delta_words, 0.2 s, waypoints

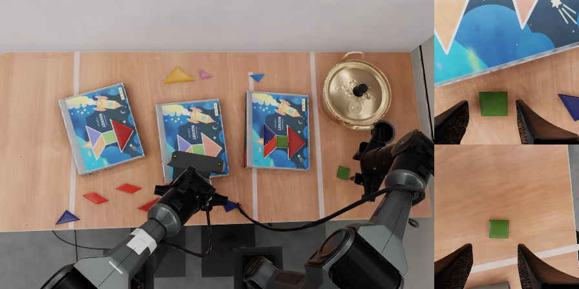R 382 776 94, -1 100 -2, -23 -2 -97, 44. L -4 834 30, -2 100 -2, 99 1 -16, 48. Camera 853, 7 98 19, 100 -7 0

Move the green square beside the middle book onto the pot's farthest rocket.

R right 0 open 1 L down 5 tipaway 0 close 1
